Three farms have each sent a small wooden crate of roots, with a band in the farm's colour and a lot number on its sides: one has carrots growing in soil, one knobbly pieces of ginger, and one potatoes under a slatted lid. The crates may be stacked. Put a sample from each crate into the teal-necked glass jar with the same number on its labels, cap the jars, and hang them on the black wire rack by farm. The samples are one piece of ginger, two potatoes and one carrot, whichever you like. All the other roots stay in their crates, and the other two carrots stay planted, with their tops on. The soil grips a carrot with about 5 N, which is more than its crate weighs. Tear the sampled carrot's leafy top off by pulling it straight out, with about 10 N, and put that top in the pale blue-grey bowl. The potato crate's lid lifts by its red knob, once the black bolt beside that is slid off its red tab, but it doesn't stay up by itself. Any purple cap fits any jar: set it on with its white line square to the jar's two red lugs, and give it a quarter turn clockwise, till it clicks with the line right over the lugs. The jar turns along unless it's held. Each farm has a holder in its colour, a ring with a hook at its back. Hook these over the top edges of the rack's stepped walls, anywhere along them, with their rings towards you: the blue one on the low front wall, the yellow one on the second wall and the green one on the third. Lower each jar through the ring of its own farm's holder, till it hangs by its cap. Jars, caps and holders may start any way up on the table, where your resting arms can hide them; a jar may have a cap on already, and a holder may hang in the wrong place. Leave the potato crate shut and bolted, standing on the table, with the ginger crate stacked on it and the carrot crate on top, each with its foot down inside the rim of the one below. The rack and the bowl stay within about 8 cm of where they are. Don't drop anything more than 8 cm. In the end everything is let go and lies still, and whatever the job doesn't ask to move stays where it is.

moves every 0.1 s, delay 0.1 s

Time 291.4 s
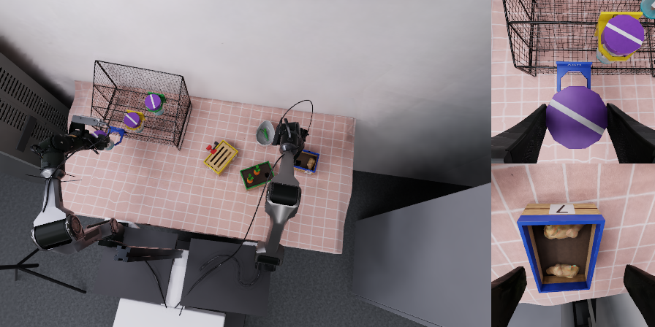C572 R558783349533594498526493596099 L368749351508588547598501483059

R500504493496502500500
R500502496
hold
hold
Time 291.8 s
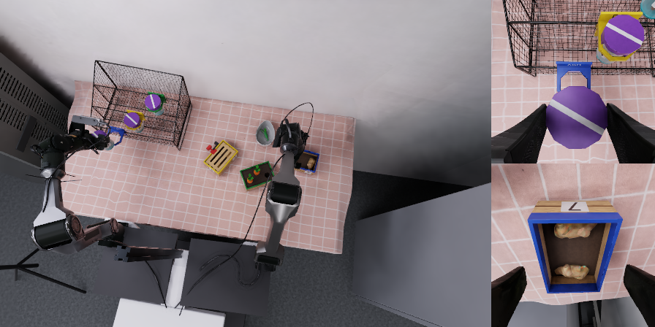C572 R558784347533594494527496596099 L368749351508588547598501483059

hold
hold
R501502501 L500500502
R502505501499500500500 L501500504501500500490
R504507500 L502500506502500500490
